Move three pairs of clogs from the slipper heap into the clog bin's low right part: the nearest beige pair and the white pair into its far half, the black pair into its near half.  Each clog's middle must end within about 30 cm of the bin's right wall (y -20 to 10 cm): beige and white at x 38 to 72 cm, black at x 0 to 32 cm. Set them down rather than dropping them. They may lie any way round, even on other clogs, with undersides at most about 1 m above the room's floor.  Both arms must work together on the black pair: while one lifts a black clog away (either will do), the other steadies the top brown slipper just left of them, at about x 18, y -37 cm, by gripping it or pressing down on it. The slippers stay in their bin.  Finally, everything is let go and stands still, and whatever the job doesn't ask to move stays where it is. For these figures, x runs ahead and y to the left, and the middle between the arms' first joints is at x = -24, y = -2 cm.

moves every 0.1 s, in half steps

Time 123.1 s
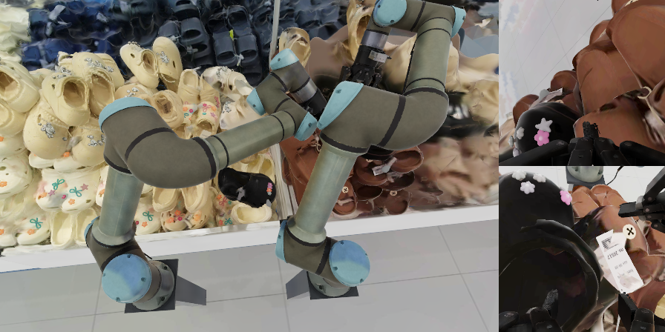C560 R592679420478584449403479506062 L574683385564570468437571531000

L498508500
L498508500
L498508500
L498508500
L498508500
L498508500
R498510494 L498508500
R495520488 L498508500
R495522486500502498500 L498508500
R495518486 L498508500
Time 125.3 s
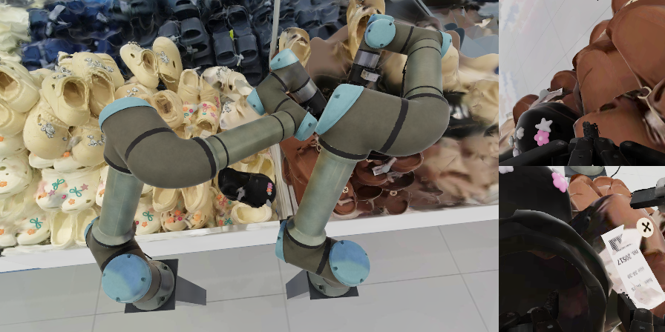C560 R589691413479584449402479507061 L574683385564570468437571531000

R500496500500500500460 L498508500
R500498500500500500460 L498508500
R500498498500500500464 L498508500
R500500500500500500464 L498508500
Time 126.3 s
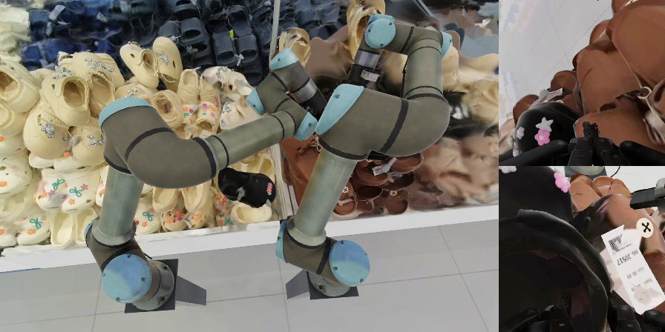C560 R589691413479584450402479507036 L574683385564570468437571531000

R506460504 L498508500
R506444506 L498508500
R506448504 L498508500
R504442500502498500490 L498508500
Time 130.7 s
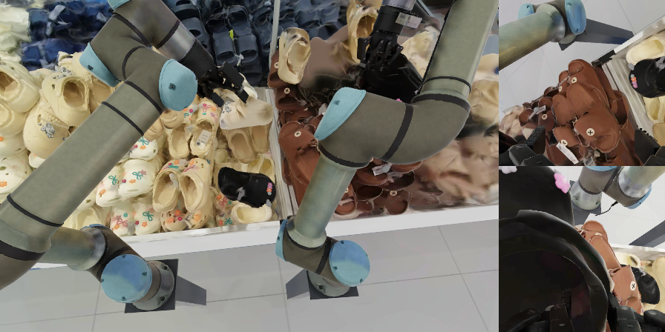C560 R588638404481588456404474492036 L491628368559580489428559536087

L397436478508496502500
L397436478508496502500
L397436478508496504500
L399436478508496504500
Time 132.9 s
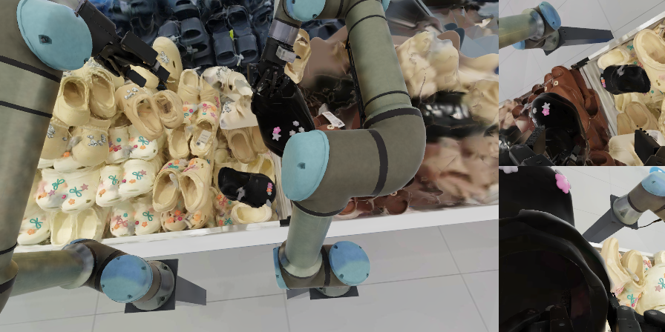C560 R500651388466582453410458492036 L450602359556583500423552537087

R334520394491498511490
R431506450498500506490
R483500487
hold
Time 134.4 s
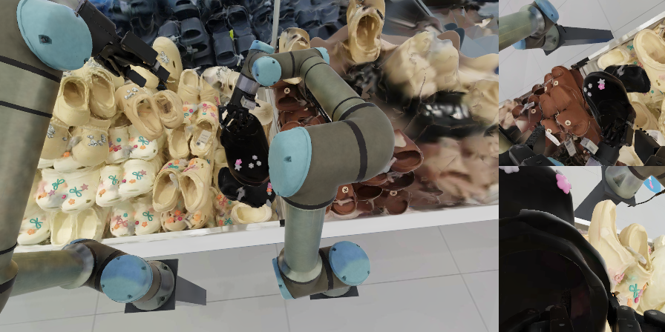C560 R478694392459578453413451496036 L450602359556583500423552537087

R474686504498502506490
R478660493
R485624487498502502490
R491578489
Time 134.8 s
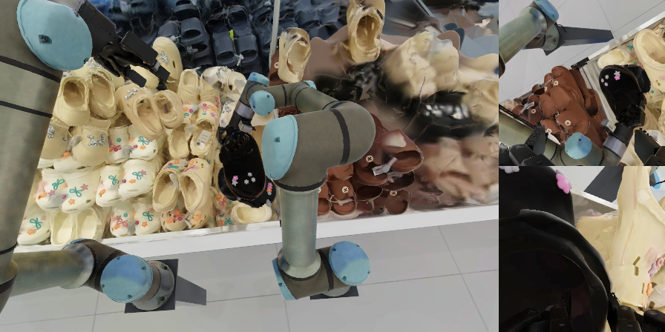C560 R474726392456576453414449497036 L450602359556583500423552537087

R496534494
R498510496
R500504498
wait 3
R500504498
R500506500
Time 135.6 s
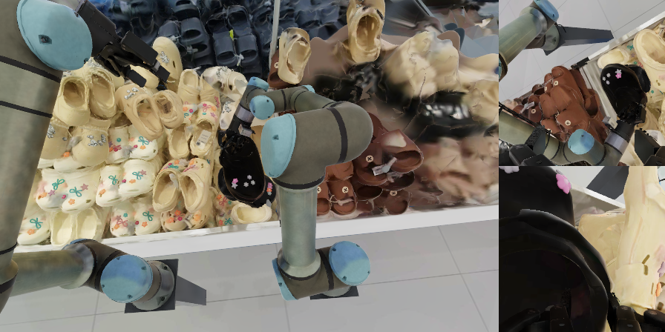C560 R473728391456576453414449497036 L450602359556583500423552537087

R500506500
R500506500
R500506498
R500508498
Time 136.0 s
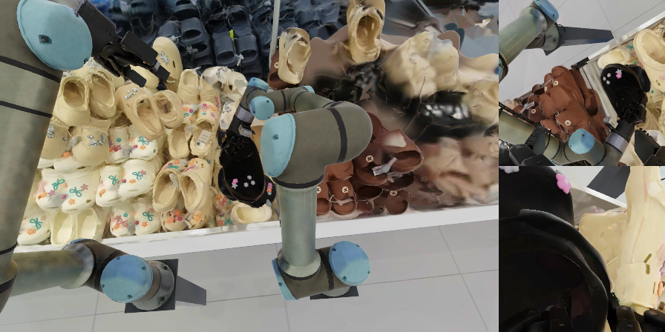C560 R473729391456576453414449497036 L450602359556583500423552537087

R500508498
R500506500
R500504498
R500504498
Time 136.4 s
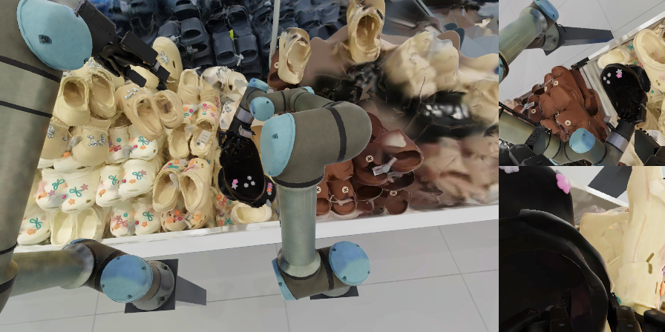C560 R473730391456576453414449497036 L450602359556583500423552537087

R500506498
R500506500
R500506498
R500506498
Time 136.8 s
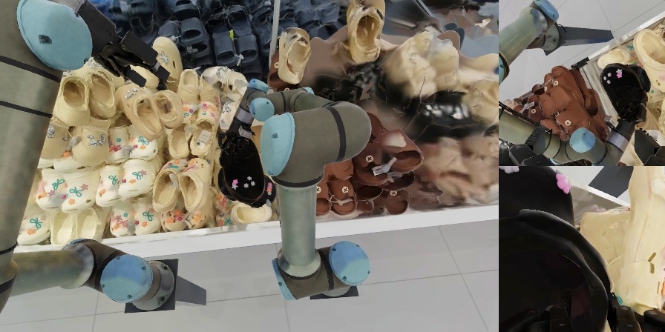C560 R473731391456576453414449497036 L450602359556583500423552537087

R500506498
R500506500
R500506500
R500506500
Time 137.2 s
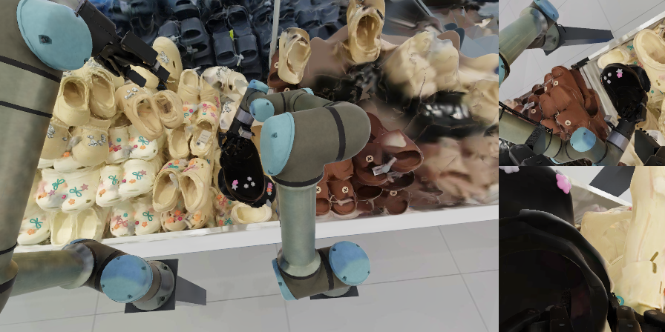C560 R473732391456576453414449497036 L450602359556583500423552537087

R500504500
R500504498
R500506498
R500506498
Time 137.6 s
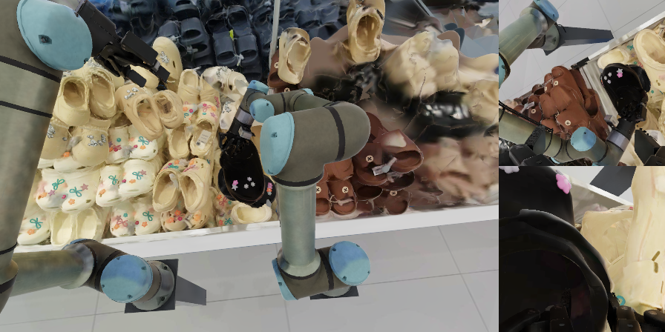C560 R473732391456576453414449497036 L450602359556583500423552537087

R500506500
R500506498
R500506498
R500506498
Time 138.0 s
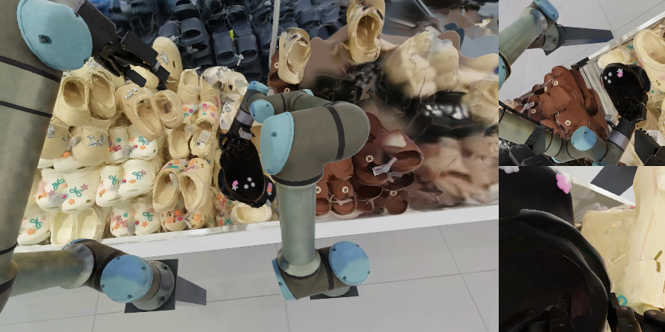C560 R473733391456576453414449497036 L450602359556583500423552537087

R500506500
R500506498
R500506498
R500506498
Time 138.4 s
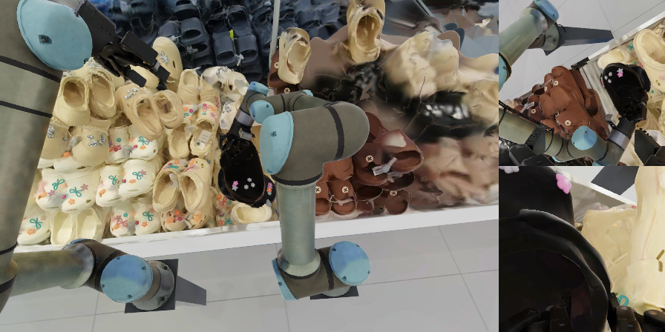C560 R473734391456576453414449497036 L450602359556583500423552537087

R500506500
R500506500
R500506498
R500506500
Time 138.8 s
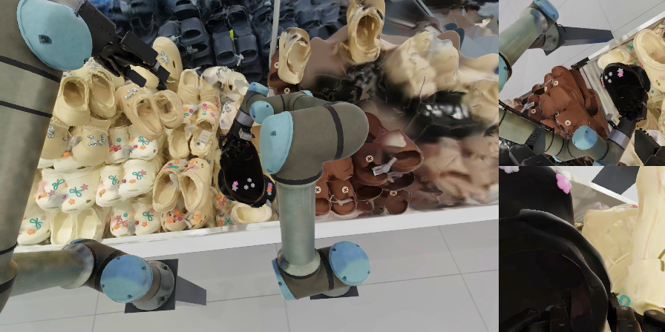C560 R473734391456576453414449497036 L450602359556583500423552537087

R500500500
R500500500
hold
hold
R500500500500500500524
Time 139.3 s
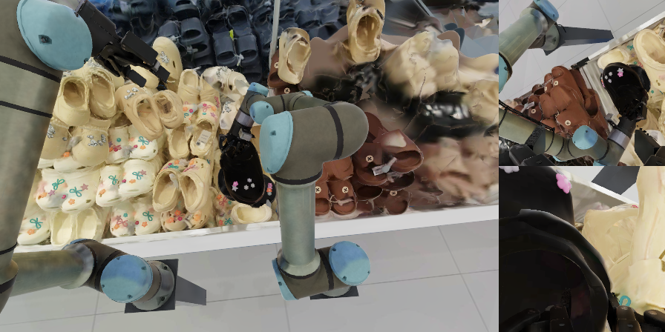C560 R473735391456576452414449498036 L450602359556583500423552537087

R500500500500500500524
R500500500500500500524
R500500500500500500517
hold
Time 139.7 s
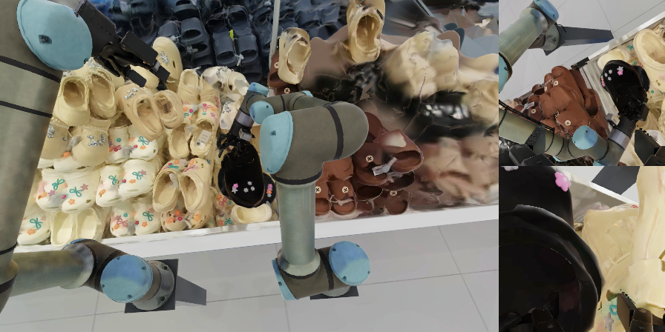C560 R473735391456576452414449498060 L450602359556583500423552537087

hold
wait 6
R513476515
R526452528
R536424530502500498500
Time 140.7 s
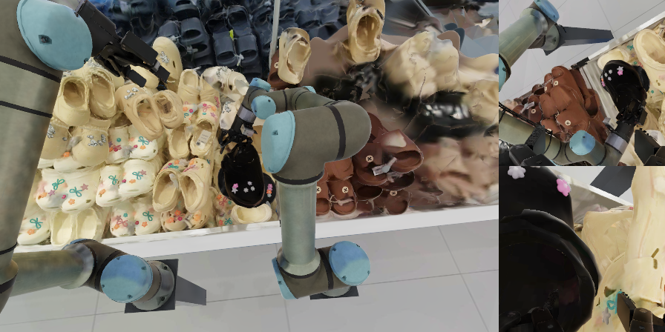C560 R476729394456576452414449498060 L450602359556583500423552537087

R533414522
R530394508506500496527
R526382500508500494527
R531376490508498492526
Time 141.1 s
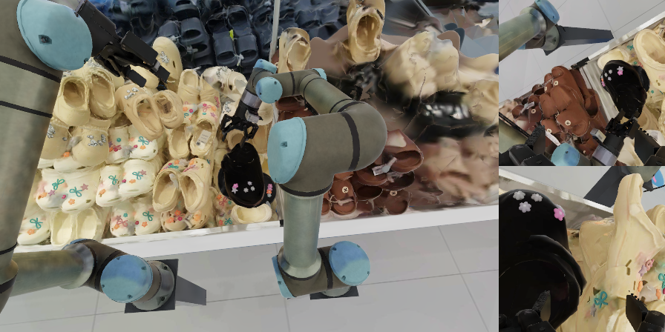C560 R481710395458579455413451496082 L450602359556583500423552537087

R537380490506498492512
R553388489508498492500
R561394490508500494500
R577402489508500494500
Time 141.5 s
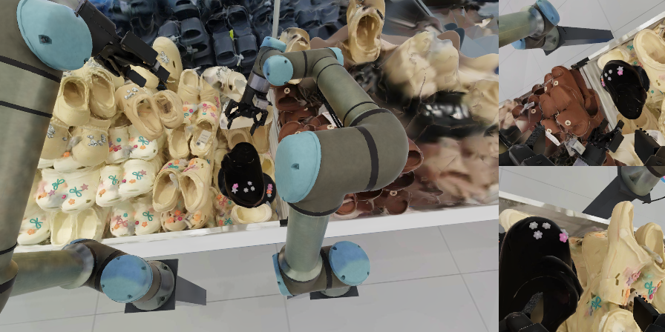C560 R491690393462583458411455493088 L450602359556583500423552537087

R587408489508500494500
R597414486508500492500
R599418486508500492500
R601418486506498492500
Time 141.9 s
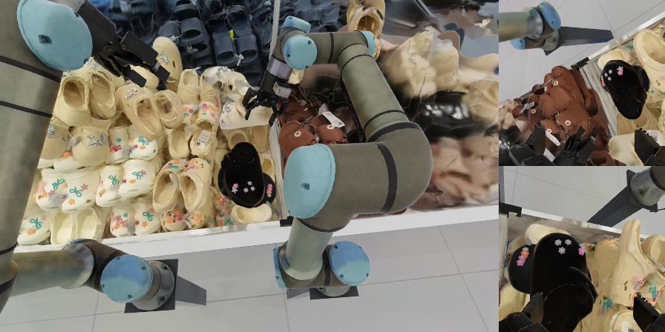C560 R506676390465586462409459491088 L450602359556583500423552537087

R601418486508498492500
R601418486506498492500
R599418486508500494500
R601418486506500494500
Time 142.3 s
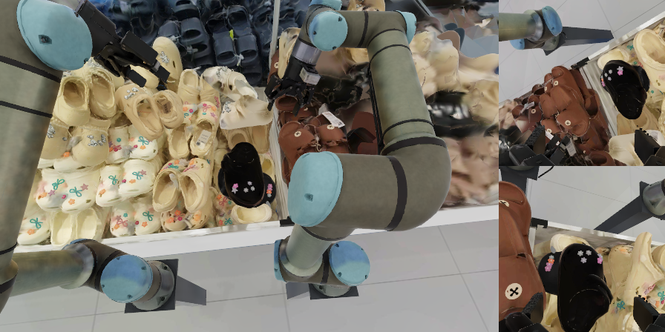C560 R526659387470589466407464488088 L450602359556583500423552537087

R601418484508500494500
R565448490504500494500
R526478496
hold
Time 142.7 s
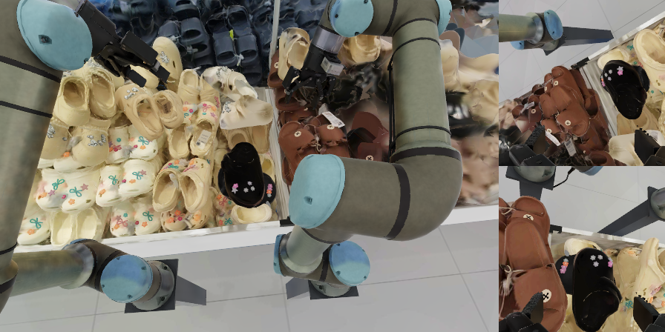C560 R537651386472591468407467487088 L450602359556583500423552537087

hold
hold
hold
hold
